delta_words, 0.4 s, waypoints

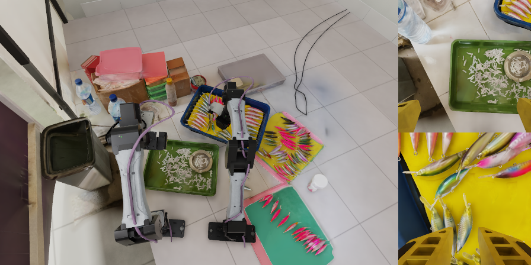R 130 874 554, -10 99 10, 59 -2 81, 25. L -182 686 364, 1 89 45, 100 1 -5, 94. Camera 994, 1 87 50, 100 -1 0

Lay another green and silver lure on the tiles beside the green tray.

R left 1 down 23 away 12 cw 8 close 1 L right 0 open 1
